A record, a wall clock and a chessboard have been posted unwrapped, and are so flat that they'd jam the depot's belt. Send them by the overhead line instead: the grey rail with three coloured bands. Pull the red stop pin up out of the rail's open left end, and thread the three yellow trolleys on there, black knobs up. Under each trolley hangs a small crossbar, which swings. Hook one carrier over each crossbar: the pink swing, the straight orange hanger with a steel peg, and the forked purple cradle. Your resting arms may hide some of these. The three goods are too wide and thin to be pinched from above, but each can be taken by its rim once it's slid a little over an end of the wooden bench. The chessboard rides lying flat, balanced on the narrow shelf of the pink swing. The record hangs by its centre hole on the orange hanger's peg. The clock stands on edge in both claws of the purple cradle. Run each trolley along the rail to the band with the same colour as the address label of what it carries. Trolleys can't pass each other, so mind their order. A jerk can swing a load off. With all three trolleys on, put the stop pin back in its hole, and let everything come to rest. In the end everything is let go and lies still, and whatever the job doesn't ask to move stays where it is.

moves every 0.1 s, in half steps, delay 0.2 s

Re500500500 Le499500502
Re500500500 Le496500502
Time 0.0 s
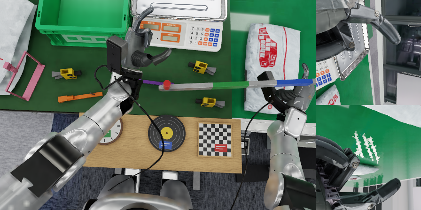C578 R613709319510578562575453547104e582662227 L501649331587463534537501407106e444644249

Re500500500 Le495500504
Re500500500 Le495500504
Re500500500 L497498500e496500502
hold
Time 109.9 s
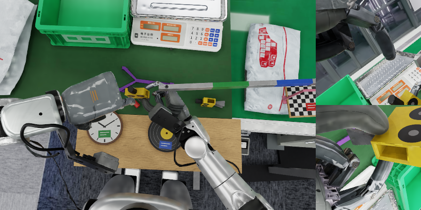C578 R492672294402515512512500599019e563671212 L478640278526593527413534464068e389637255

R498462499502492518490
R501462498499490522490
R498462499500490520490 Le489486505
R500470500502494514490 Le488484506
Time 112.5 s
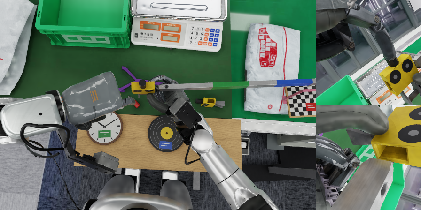C578 R496657293402482501501503600019e564671214 L478640278526593527413534464068e386634257

R520504500
R522502501
R520502500
R520502500
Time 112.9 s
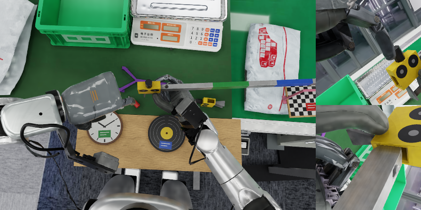C578 R500657293402482502501503600019e567671213 L478640278526593527413534464068e386634257

R523500499
R523500499
R522500501
R520500500
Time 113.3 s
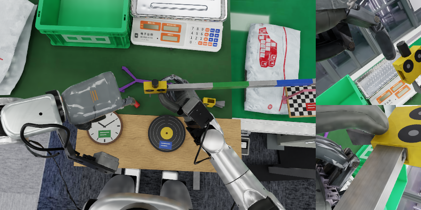C578 R504658294402482502501503600019e569671213 L478640278526593527413534464068e386634257

R520500500
R522500501
R523500499
R522500501e505502489
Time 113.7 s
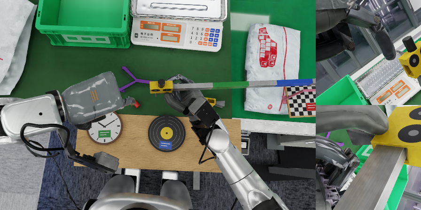C578 R507658294402482502501504600019e572671212 L478640278526593527413534464068e386634257

R522500501e504502488
R520500500
R520500500
R520500500
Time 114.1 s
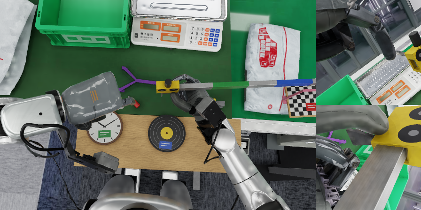C578 R511658294402482501501503600019e573671211 L478640278526593527413534464068e386634257

R522500501
R520500500
R514500500
R513500499
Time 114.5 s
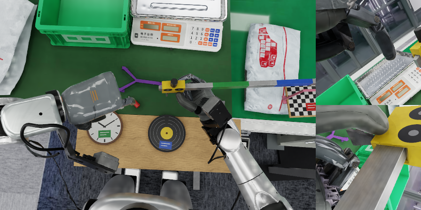C578 R515658294402482501501503600019e575671210 L478640278526593527413534464068e386634257

R513500499
R516500499
R516500499
R513500499
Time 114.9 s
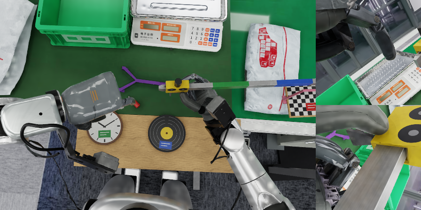C578 R517658294402482502501503600019e577671210 L478640278526593527413534464068e386634257

R506500499e493504493
Re492504494
hold
hold
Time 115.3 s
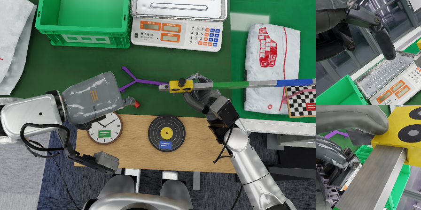C578 R519658294402482502501503600019e577671209 L478640278526593527413534464068e386634257

hold
R500500500498500499522
R500500500500500500522
R500500500500500500517
hold
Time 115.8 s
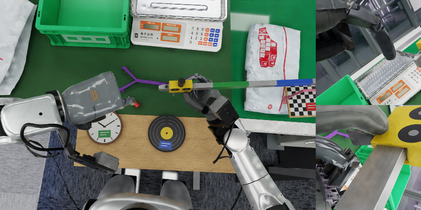C578 R519657294402482502501504600025e577671209 L478640278526593527413534464068e386634257

hold
hold
hold
hold
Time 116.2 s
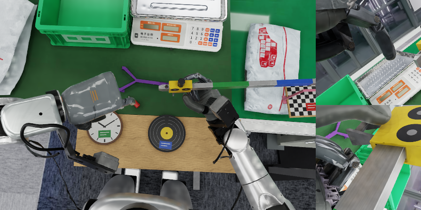C578 R519658294402482502501504600033e577671209 L478640278526593527413534464068e386634256

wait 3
R516502499 L483524507495488497500
R531506498 L468548514489476495500
R533506499 L466552510488478496500
R537514500 L466552510488480496500
R548520498 L460558515488476496500
R544522500 L465554512488478496500
